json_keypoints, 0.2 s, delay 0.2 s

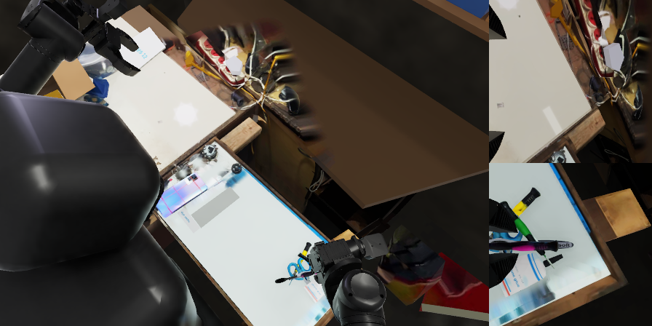R 362 -223 60, 4 7 -100, -45 -89 -8, 24. L 368 545 230, 48 -26 -84, -49 -87 0, 94. Camera 96 -232 970, 33 36 -87, 74 -67 0
{"right": {"points": [356.8, -230.8, 179.5, 371.7, -203.3, 61.6, 352.2, -242.2, 58.2]}, "left": {"points": [310.1, 576.6, 330.4, 339.8, 495.0, 229.8, 395.5, 594.9, 230.2]}}

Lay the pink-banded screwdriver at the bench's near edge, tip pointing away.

{"right": {"points": [348.6, -233.4, 157.5, 364.3, -201.5, 40.7, 343.7, -242.4, 35.8]}}
